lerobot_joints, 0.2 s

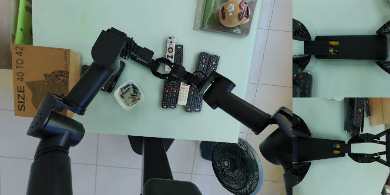R joints -42 -25 92 -64 -42 -6 11, 405 66 22, 28 77 -57, 94 -34 0, 51. L joints -34 29 -50 -71 -47 10 -75, 459 216 35, 1 1 -100, -94 34 0, 29. Camera 330 112 788, -13 -2 -99, 10 -100 0
{"right_j1.pos": -41.5, "right_j2.pos": -24.7, "right_j3.pos": 92.2, "right_j4.pos": -64.2, "right_j5.pos": -41.6, "right_j6.pos": -6.1, "right_j7.pos": 11.0, "right_grip.pos": 49, "left_j1.pos": -34.4, "left_j2.pos": 28.6, "left_j3.pos": -50.2, "left_j4.pos": -70.8, "left_j5.pos": -46.5, "left_j6.pos": 10.3, "left_j7.pos": -74.7, "left_grip.pos": 27}

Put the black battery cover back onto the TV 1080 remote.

{"right_j1.pos": -41.5, "right_j2.pos": -24.7, "right_j3.pos": 92.2, "right_j4.pos": -64.2, "right_j5.pos": -41.6, "right_j6.pos": -6.1, "right_j7.pos": 11.0, "right_grip.pos": 9, "left_j1.pos": -34.5, "left_j2.pos": 28.1, "left_j3.pos": -50.1, "left_j4.pos": -69.5, "left_j5.pos": -45.9, "left_j6.pos": 10.0, "left_j7.pos": -74.2, "left_grip.pos": 0}
